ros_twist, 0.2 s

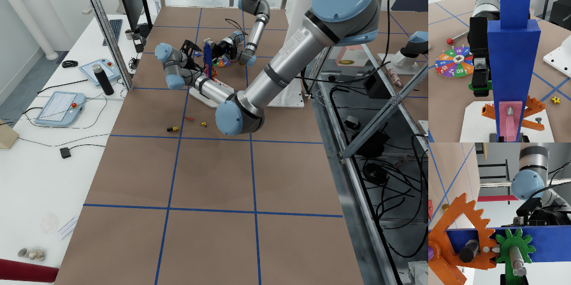R 472 -11 232, 61 79 0, 3 -2 100, 18. L 499 87 237, -46 -56 -69, -77 63 0, 22. Camera 383 1114 1006, 2 -57 -82, -100 -4 0

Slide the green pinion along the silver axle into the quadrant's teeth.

right_twist: {linear: {x: 0.000, y: 0.000, z: 0.000}, angular: {x: 0.00, y: 0.00, z: 0.00}}
right_gripper: {position: 0.003}
left_twist: {linear: {x: 0.000, y: 0.000, z: 0.000}, angular: {x: 0.00, y: 0.00, z: 0.00}}
left_gripper: {position: 0.022}
